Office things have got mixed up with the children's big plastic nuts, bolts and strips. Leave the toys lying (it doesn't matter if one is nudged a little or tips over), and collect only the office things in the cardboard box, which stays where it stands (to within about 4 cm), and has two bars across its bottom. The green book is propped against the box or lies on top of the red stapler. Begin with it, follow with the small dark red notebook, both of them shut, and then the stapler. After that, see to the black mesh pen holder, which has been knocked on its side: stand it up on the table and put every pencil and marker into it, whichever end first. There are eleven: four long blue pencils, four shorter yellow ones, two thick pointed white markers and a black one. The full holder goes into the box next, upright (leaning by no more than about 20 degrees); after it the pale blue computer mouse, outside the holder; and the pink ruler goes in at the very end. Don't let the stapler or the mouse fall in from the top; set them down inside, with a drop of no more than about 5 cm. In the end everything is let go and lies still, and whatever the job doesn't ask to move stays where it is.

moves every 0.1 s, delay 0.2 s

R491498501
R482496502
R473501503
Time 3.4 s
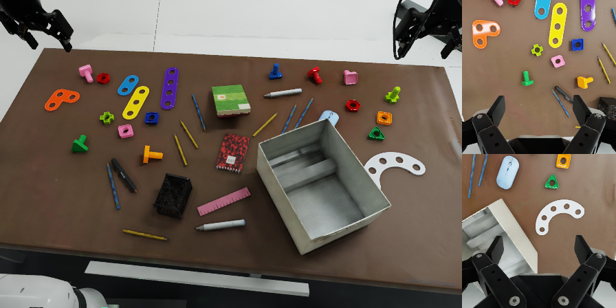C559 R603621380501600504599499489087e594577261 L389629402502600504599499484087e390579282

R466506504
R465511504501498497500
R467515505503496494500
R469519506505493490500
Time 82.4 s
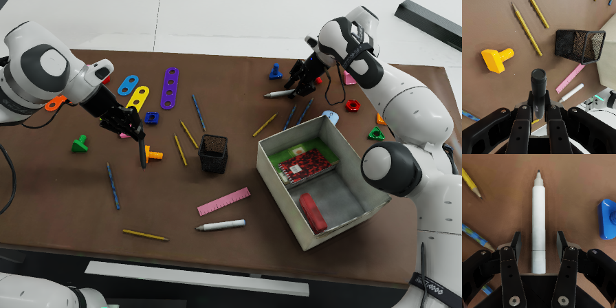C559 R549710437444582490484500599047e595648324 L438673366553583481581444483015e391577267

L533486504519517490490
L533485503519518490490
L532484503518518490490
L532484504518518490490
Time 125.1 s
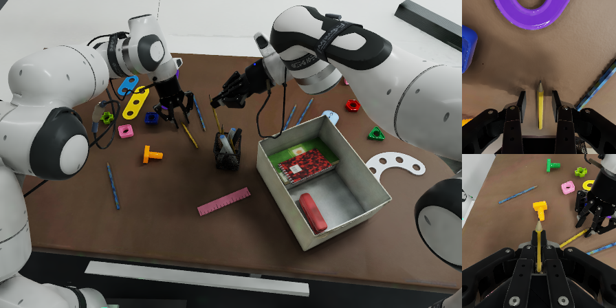C559 R486657381417554488499520598006e582586282 L457710403521591463587500549037e411606321

hold
hold
hold
hold
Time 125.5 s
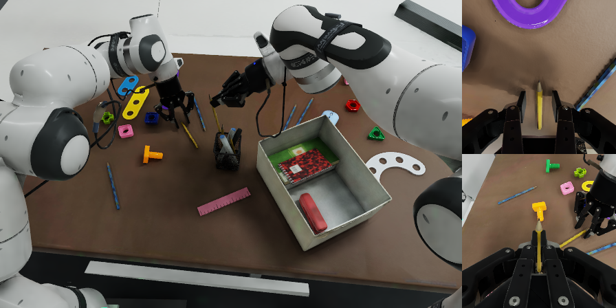C559 R486657382417554488499520598006e582586283 L457710403520591463587500549037e411606321

hold
R497502488502496499494 L500501499
R495503477503492498494 L500503499
R493505467505488497494 L500503499
R494508459506486496494 L500504499
R499514456507485495494 L500503498499500499462
R504518454508484493494 L500503498499500499462
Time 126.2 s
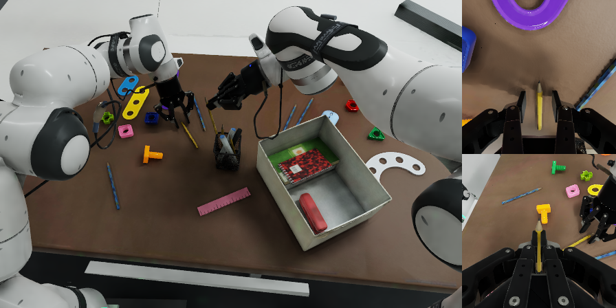C559 R483657378417554485493517598006e581586283 L457711404520591464587500550037e411606321

R512528461507486493494 L500502498500500499463
R517537469506488494494 L499503498499500499479
R521543475505491494494 L499503497499500499493
R521539481504493495494 L499492498499500499493
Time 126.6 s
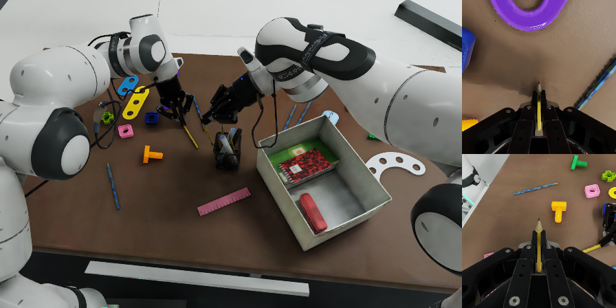C559 R480663370421557478481512597006e580586282 L457711404521591464587500550006e411606321

R519533488503496495494 L499482498499500499493
R515522493502497496494 L499475498503503498493
R512514496502498496494 L499469498507506496493
R511509497502498496518 L500463497513510494493
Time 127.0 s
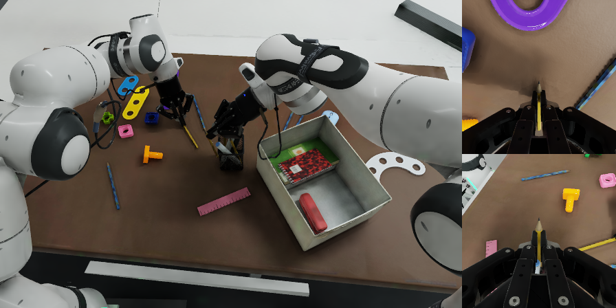C559 R483672365423558475476511597006e580586282 L457710404521591464587500550006e411606321

R510508497503498497518 L500461494517513492493
R510508497503498497518 L501461489520516491493
R510508497502498496508 L503461484520517491493
R515495499502499497500 L505461481521517491493
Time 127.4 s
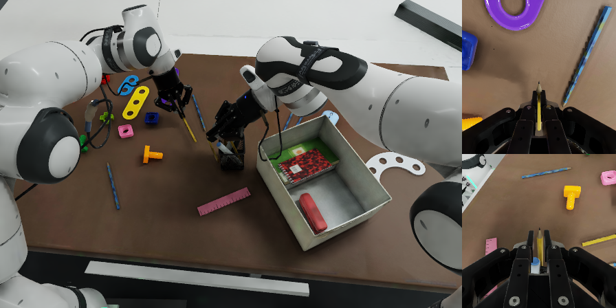C559 R483673365423558474476511596020e580586282 L458702407523593473590489542006e410600316

R519480502 L506462480521517491493
R523466506 L508464479521517490493
R526455508 L510465478521517489493
R528463510498501498500 L513465478520516488493
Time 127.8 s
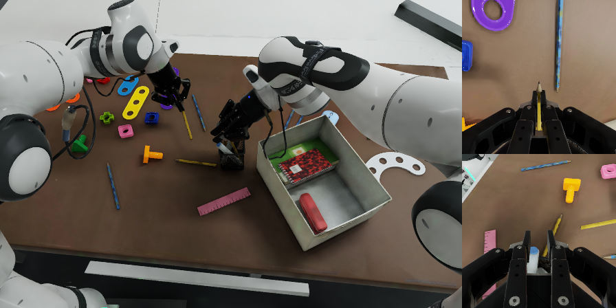C559 R487674366425561475475509597024e581586282 L459692406528595489594475522006e406591305

R528475512496503497500 L513466477520516488493
R527489514493509495500 L514466477520516488493
R526497515490514493500 L515467477521516488493
R527500517488518491500 L515468477521515489493
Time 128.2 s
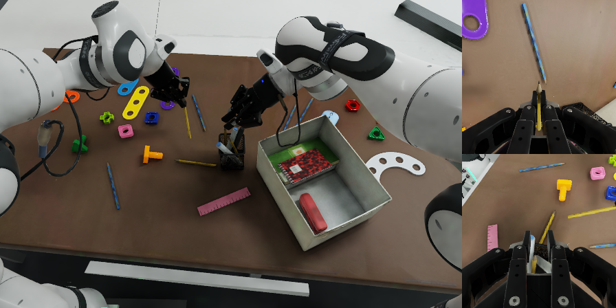C559 R495665371425562477477508597024e584584280 L462683403536593503593464499006e403584294

R528500519487520490500 L515469476521515489493
R528500521488521489500 L516470476521515489493
R529500521488522489500 L517470476521516489493
R529500521488523489500 L517471475522515490493
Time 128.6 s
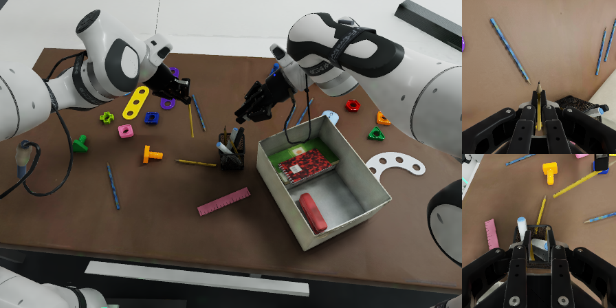C559 R504667377426565483494520598024e585584280 L467676400547587515587457476006e400580284

R529500521488523490500 L518471475522515490493
R529500521488523490500 L520472475522515490493
R529500522488523490500 L520472474522515490493
R529500522488523489500 L520472475522515490493
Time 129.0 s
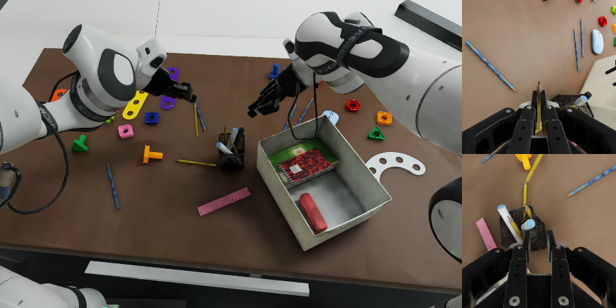C559 R513670384431571490518530594024e586584280 L472669395559577523577455454006e398578277

R528500523488523490500 L520472475522515491493
R527501524488523490500 L520473476522515491493
R526503525488523490500 L520473476522515490493
R526505527488523490514 L520474476522515490493
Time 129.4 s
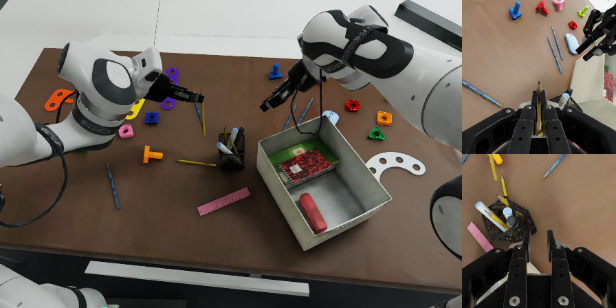C559 R523671390437578496541537583024e587584281 L479663390570566527563460433006e396577271

R525507529488523490514 L520475475522515489493
R524508530488523490514 L518483476521515489493
R523508531488523490500 L515491479520514490493
R523508530488523490500 L509494484514510492493
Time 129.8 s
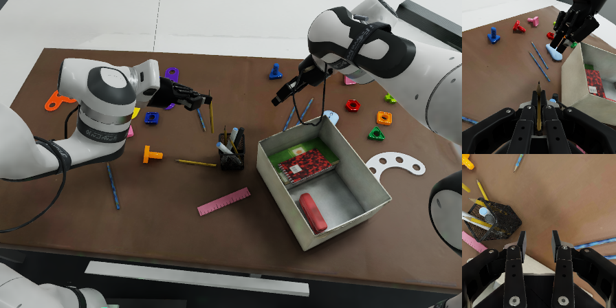C559 R533673396445583500562541567036e587585282 L485658385580553528548471417006e395577268

R523508530488523490500 L504494489508505495493
R523508529488522490500 L503491493504502496493
R523508527487522490500 L503489495503501496493
R523509527487522490500 L504489495503501496493
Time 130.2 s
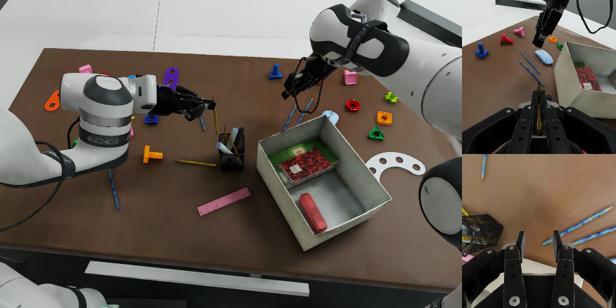C559 R542676404454589503579539546038e587588287 L487659382585546526539480410006e394577268

R523510527487522490500 L503489495503501496493
R523512527487522490500 L502490496502500497493
R522514527487522490500 L501492496
R521516527487522489500 L499495496
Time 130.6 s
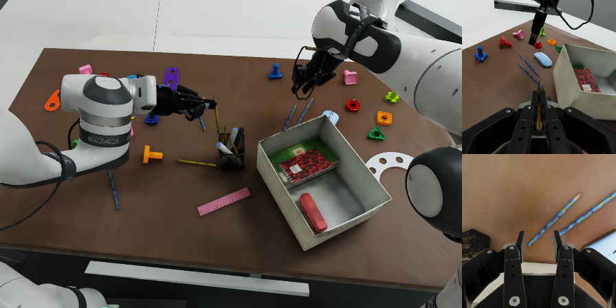C559 R551679411463593502591536523038e587593293 L488658382586544526537480409006e394577268

R520518526488523489500 L499498497
R518521525488523489500 L498500498
R516524523488522489500
R513527521488522488500
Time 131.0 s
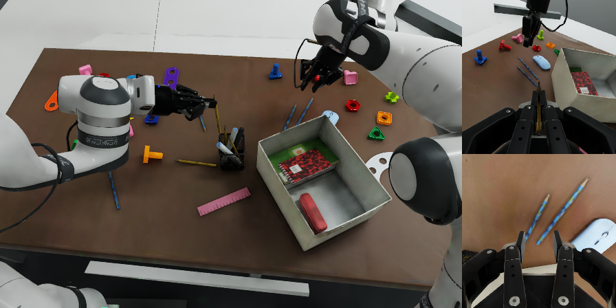C559 R559684417472596497596528498038e586600301 L488656381587542527537481409006e393577266

R511530519488522488500
R506533516488522488500
R503534513489522488500
R500524511492516490500
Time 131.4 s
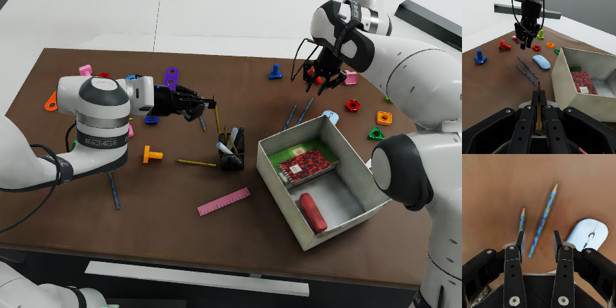C559 R565693421479597491595518474038e585610309 L488656380587542527537480409006e393577266

R497521508494512492500
R495517506495509493500
R495515503496508494500
R495513502497507494500
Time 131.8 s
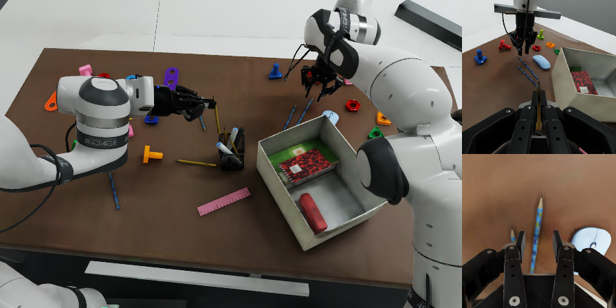C559 R567702424484598485590508458038e584620315 L488656380587542527537480409006e393577266

R495512502497506495500
R495509501497505495500
R495507501498504495500
R495505501498503496500
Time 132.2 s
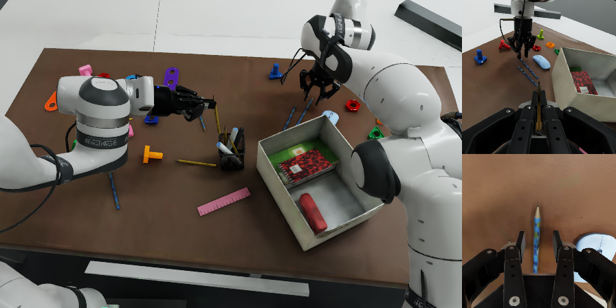C559 R567708424486598483588504452038e584625317 L488656380587542527537480409006e393577266

R494505501499502496500
R494505500499502496500
R494504500499502497500
R494502501499501497500
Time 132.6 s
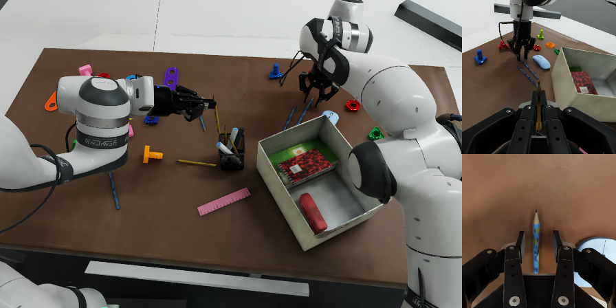C559 R567710424487597482587502450038e584627318 L488656380587542527537480409006e393577266

R495500501500501497500
R495499501500501497500
R495499501500501497500
R495499501500501497500
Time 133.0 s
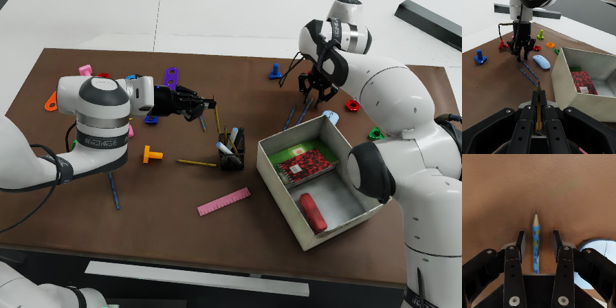C559 R567711424487597481587502450038e583628319 L488656380587542527537480409006e393577266

R495499501
R496499500
R498500500
hold
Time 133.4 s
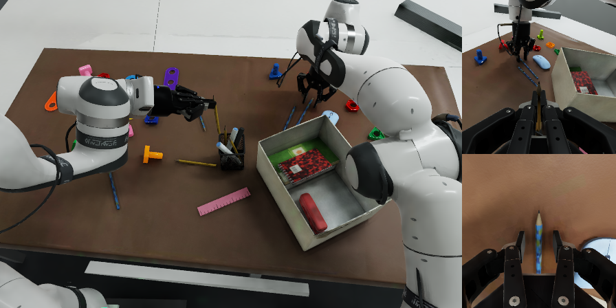C559 R566711425489598482586500450038e582628319 L488656380587542527537480409006e393577266

hold
hold
hold
hold
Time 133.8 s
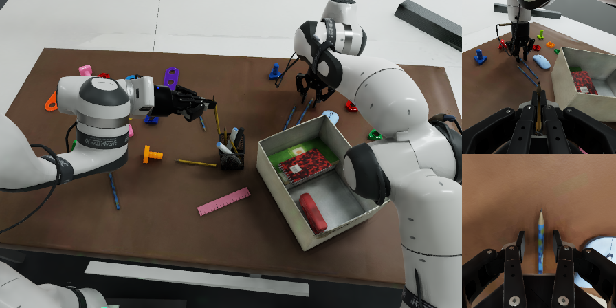C559 R566711425490598482586499449038e582629319 L488656380587542527537480409006e393577266

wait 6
R498501499 L504500494504497502493
R499503499 L509500488507494504493
R499503499 L514500481510492506493
R500503500 L516499473511491507493
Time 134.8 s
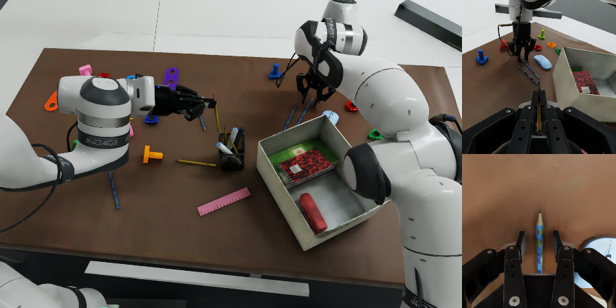C559 R566711425490598481586499449038e582629319 L488656381586543529539482410006e394577266

R500503500500500500463 L509502475508494505493
R500503500500500500463 L501507479505497503493
R500503500500500500463 L494520485
R501504499499500500478 L491532489
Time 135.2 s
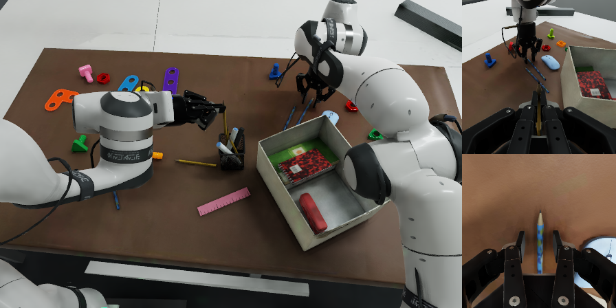C559 R566711425490598482586500449030e582629319 L494658377581544539547493412006e395577264

R501504499499500500493 L492542490
R501504499499500500495 L495548491
R501493499500500500495 L497543494
R500482500500500500495 L498536495
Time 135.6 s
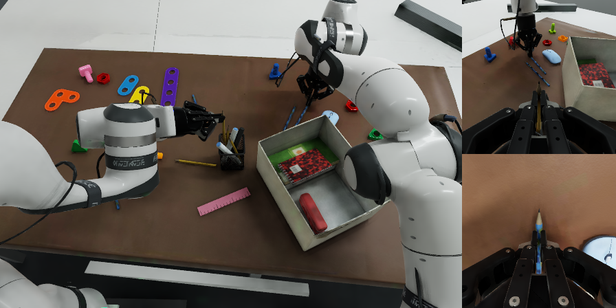C559 R566711425490598481586500449006e582629319 L493666375580545541548496412006e396577266

R500474500503496503495 L498521497
R499466501507493506495 L498510496
R497459500511487509495 L498501496500500498517
R495452497514483513495 L499497496501500498517
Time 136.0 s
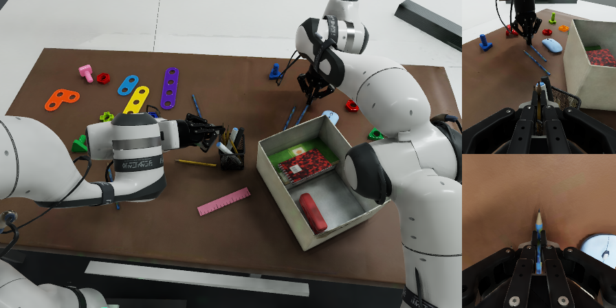C559 R566709425489598482587500450006e583628319 L493677374579546540547495412006e399577271

R491449491516481515495 L499497496501500498517
R488448487516481516495 L498497496501500498507
R484450483516481517495 L493486493
R481452482516481518495 L487475490
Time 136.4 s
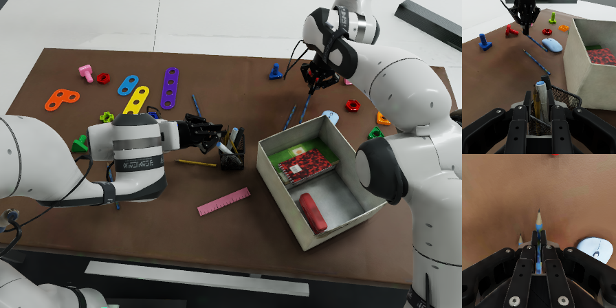C559 R566698428483598493593514466006e584618314 L493678374580545540547495412023e399578271

R478455481516481518495 L476472487
R477457482517481517495 L468473483
R475460482517481517495 L461487482
R473461482517482517495 L459500483
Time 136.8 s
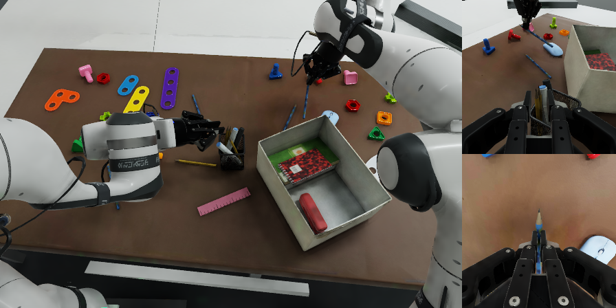C559 R561685427469595503594531488006e587606306 L490673375580543542548496412023e397577268

R472464482517482517495 L464510485497505503500
R471466482518483516495 L469515487497510507500
R470470482518483516495 L471518489496514510500
R469472482518483515495 L471520491496517512500
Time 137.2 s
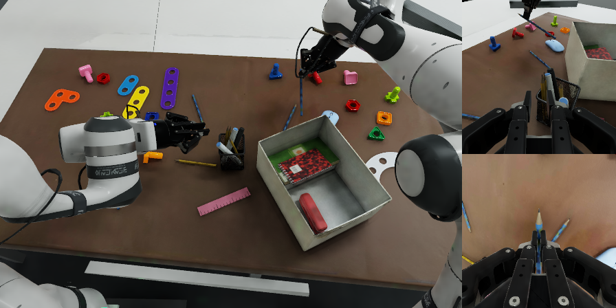C559 R552675425454588510588545513006e589599300 L480673372580545541546497411023e393577261

R469474481517483515495 L471523491496518514514
R469475481517484515495 L471527492496518515514
R470476481517484515495 L474532493496518515514
R471476481518485515495 L476536495496519516500
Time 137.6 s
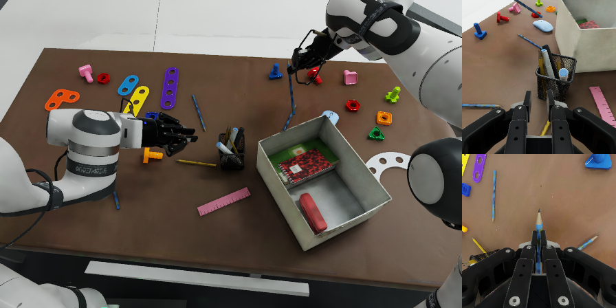C559 R541669422439579512576553537006e591595297 L472678370579555526531501405029e392576262

R472476479518485515495 L479538498496519516500
R473476478518485514495 L482538502496518516500
R474476476517485514495 L487539505496518516500
R474476474517485514495 L490541506496518517500
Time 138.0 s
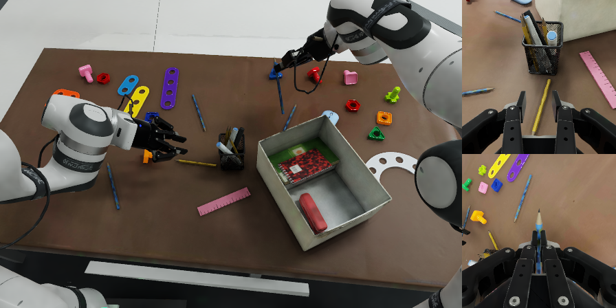C559 R531663419427567512559555559006e592594295 L464688367574566511511504401037e393577266

R475476471516484515495 L493540506496518517500
R477476469516484515495 L496540507496517516500
R479475468516484515495 L498529508497511512500
R480475467516484515495 L500520508497506508500
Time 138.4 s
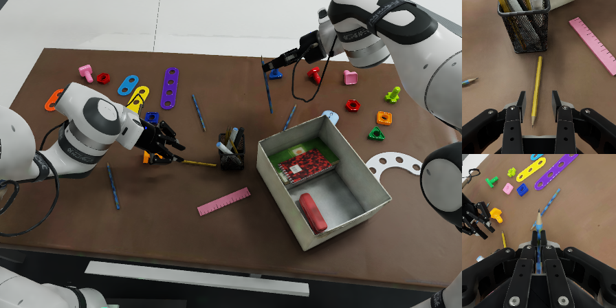C559 R521658414417555508540551576006e592593294 L461698366564577497491503400037e396578275

R480475466516485515495 L501511506498503505500
R481476465516485515495 L500507504498502504500
R482477464516485515495 L499505503499501504500
R483477463516485515495 L499505503499501504500
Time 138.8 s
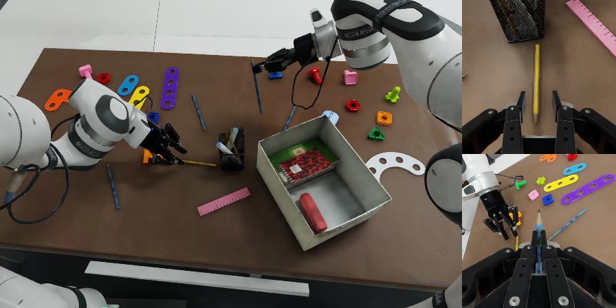C559 R513652407409542498518542589006e593593294 L461704367560580492485501401037e398579282

R484477463516485515495 L499506503499501504500
R485478464516485515495 L499507503499501504500
R485479464516486515495 L499507503499501504500
R485480465515486516495 L499508503499501504500
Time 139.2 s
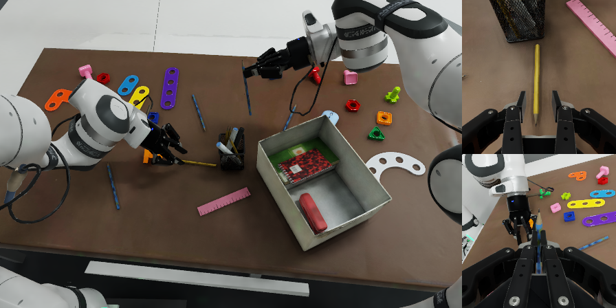C559 R507646397406531486495528596006e594592293 L461704367560580491485501401037e398579282

R485482467512489513495 L499511503499501504500
R485484469509493511495 L499513503500501504500
R486487471505497508495 L500514504500501504500
R488489473503500505495 L500513505500501504500
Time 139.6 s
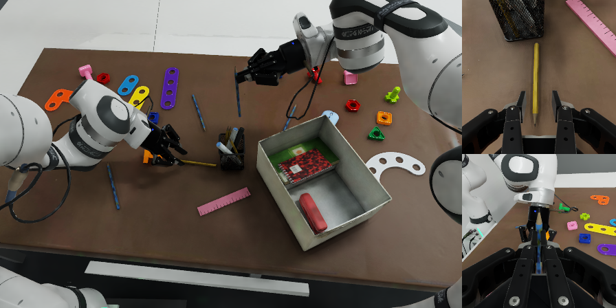C559 R502641388406523475477512597006e594592293 L461705367560580491485500401037e399580283

R491490474501502503495 L500511505501501503500
R495491477501503502495 L500509506501501503500
R498495481501504502495 L500507507501501503500
R499500484501504502495 L501507507501501503500
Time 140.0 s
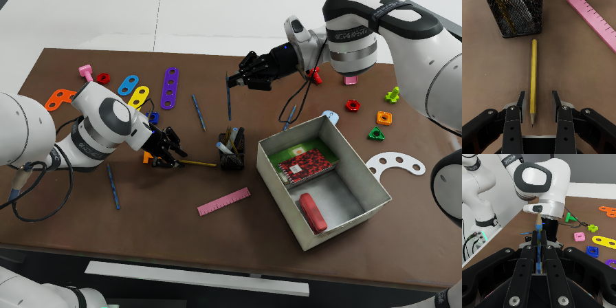C559 R497639382406520471472508596006e593591292 L461708366559580490484499401037e399580284

R499503486501505502495 L501507507501501503500
R499505488501505501495 L501507507501501503500
R499505489501505501495 L501507507501501503500
R498504490501505501495 L501507507501501503500
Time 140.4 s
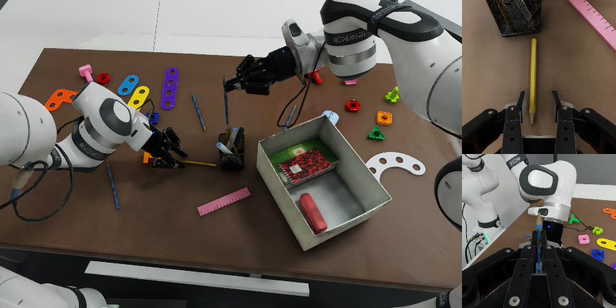C559 R495639378407519470471508595006e593589289 L461708366559580489484499401037e399580284

R499502492501505501495 L501506507501500503500
R500501494501506501495 L501506506
R501500496502506501495 L500505504
R501499497502506501495 L500503502
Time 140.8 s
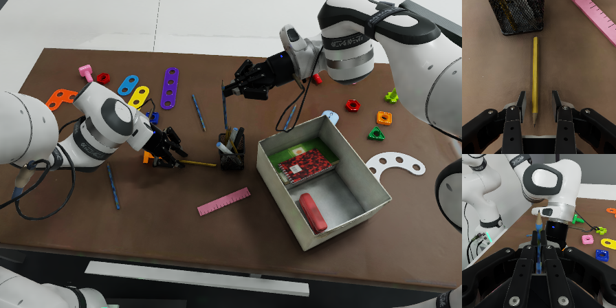C559 R494640376407519469470509595006e592589289 L461709367558581490484499401037e400580285

R502499498502506501495
R502499498501506501495 L498499500
R502500496501505500495 L498498499
R503502495 L498498499
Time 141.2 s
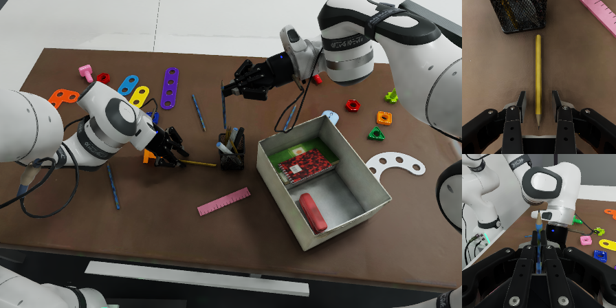C559 R494640376406518471472507596006e592588288 L462710368557582490483500401037e401581287

R502503495 L498498499
R501503497 L499498499
R501502500 L499498499
R500501502 L499498499
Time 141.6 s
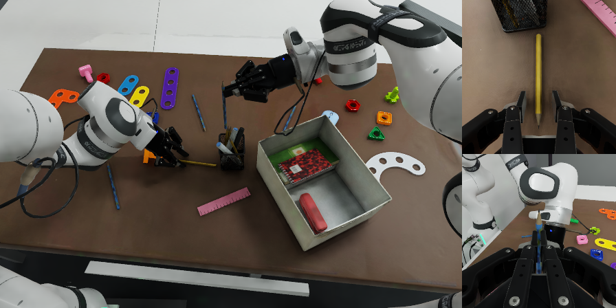C559 R495640375405519475476506597006e592586284 L461710368556582490484499401037e401581287

R499500503 L499498498
R499500502 L500498498
R498500502 L500498498
R498500502 L500498498
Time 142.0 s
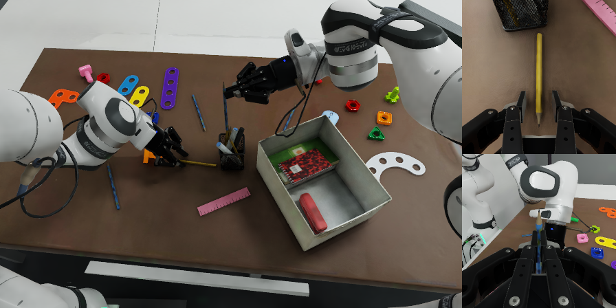C559 R495640374405519475476507597006e592586283 L461710368556582490484499401037e401581287

R498500502 L500498498
R498500502 L499498498
R498500502 L499499498
R498500502 L499500498
R498500502 L499500497
R498500501 L499501497
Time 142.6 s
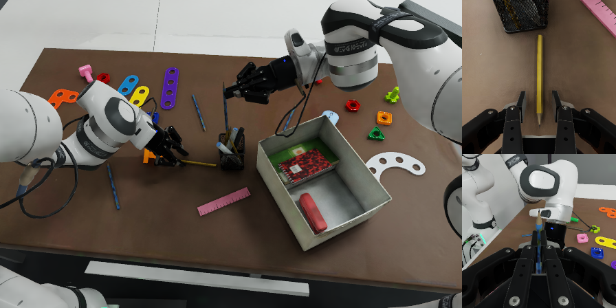C559 R495640375405519475476507597006e592586283 L461710369557582490484500401037e400581286

R499500501 L499501497
L499500498
L500500498
hold
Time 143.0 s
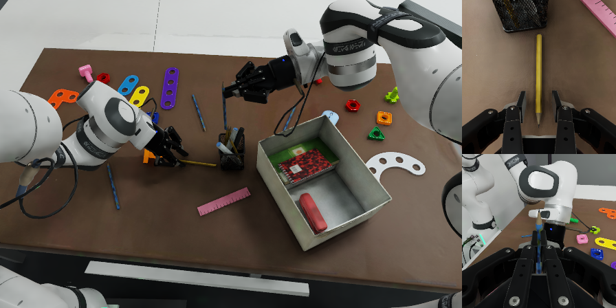C559 R494640375405519475476507597006e592586284 L461710368556582490484499401037e400581286

R501499498
R501499498
R501500498
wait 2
R503502497497501495495 L500501501
R506505494494502490495 L500503501
R508507492492504485495 L500503501
R510509489491505481495 L500503501
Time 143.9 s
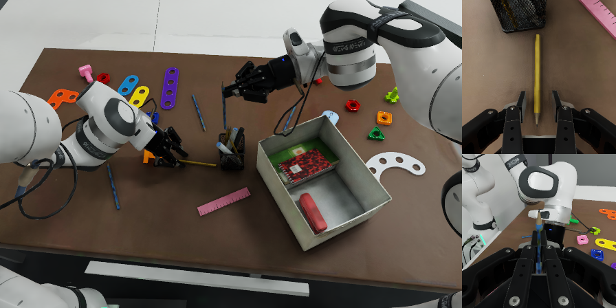C559 R494640375405518475476508597006e592586284 L461710368556582490484499401037e400581286

R511522488494505484495 L500503501501501500462
R511535486497504487495 L500503501501501500462
R510536487498503490495 L500503501501501500463
R511543487499502492495 L500502501501500500479
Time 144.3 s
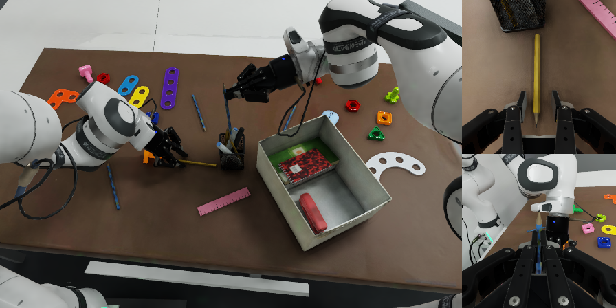C559 R496642374406525475479517596006e591585283 L461710368556582490484499401029e400581286

R511547488501502494495 L500502502501501500493
R509538491502501494495 L501502502501500500494
R509542491502501495495 L501502502501500500494
R508545492501501496495 L500502502
